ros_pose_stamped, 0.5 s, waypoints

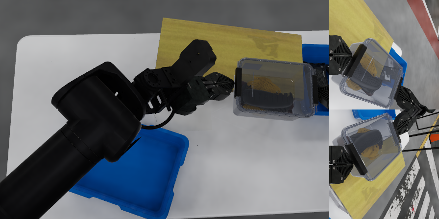R 546 -171 272, 49 64 -59, 80 -60 1, 0. L 566 45 268, 36 -72 -59, -90 -45 0, 0. Camera 294 210 869, 33 -4 -94, 0 -100 4
right_pose: {position: {x: 0.5462, y: -0.1707, z: 0.2724}, orientation: {x: -0.796, y: -0.401, z: -0.409, w: 0.197}}
right_gripper: {position: 0.0000}
left_pose: {position: {x: 0.5657, y: 0.0453, z: 0.2681}, orientation: {x: 0.758, y: -0.470, z: 0.385, w: 0.237}}
left_gripper: {position: 0.0000}

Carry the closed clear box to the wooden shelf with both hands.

right_pose: {position: {x: 0.6026, y: -0.1312, z: 0.2757}, orientation: {x: -0.802, y: -0.378, z: -0.418, w: 0.197}}
left_pose: {position: {x: 0.6215, y: 0.0628, z: 0.2773}, orientation: {x: 0.768, y: -0.445, z: 0.400, w: 0.228}}
